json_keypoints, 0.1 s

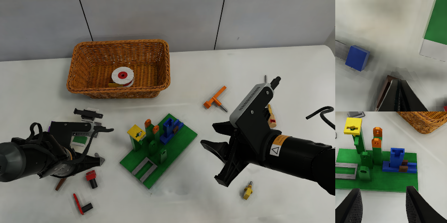R 220 -94 212, 55 59 -59, 76 -65 5, 37. L 254 243 27, 25 12 -96, 1 -99 -12, 0. Camera -1 15 684, 52 -4 -85, -9 -100 0
{"right": {"points": [154.6, -165.2, 282.8, 198.5, -75.3, 210.7, 241.8, -112.3, 213.5]}, "left": {"points": [224.1, 229.0, 142.2, 254.1, 233.5, 25.7, 253.9, 253.4, 28.1]}}

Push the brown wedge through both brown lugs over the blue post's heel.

{"right": {"points": [154.6, -165.1, 282.8, 198.7, -75.5, 210.7, 241.4, -111.9, 213.4]}, "left": {"points": [223.0, 229.8, 151.6, 252.4, 234.2, 34.9, 252.3, 254.1, 37.3]}}
